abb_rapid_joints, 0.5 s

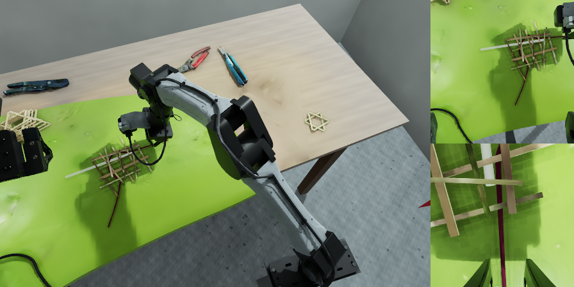R joints 29 150 133 -66 -18 -62, 440 78 23, -3 34 -94, 100 5 -2, 26. L joints 13 77 98 -84 7 11, 275 273 315, 46 0 -89, 0 -100 1, 98. Camera 0 8 717, 48 -13 -87, -26 -96 0
T_ROB_R: MoveAbsJ [29.2,149.6,133.3,-65.6,-17.9,-61.8], vmax, fine, tool0;
T_ROB_R: g_MoveTo 25.6;
T_ROB_L: MoveAbsJ [13.0,77.2,97.8,-83.8,6.5,11.3], vmax, fine, tool0;
T_ROB_L: g_MoveTo 98.1;

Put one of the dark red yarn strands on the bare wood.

T_ROB_R: MoveAbsJ [29.9,149.7,130.7,-63.3,-17.5,-61.1], vmax, fine, tool0;
T_ROB_R: g_MoveTo 24.4;
T_ROB_L: g_MoveTo 98.2;
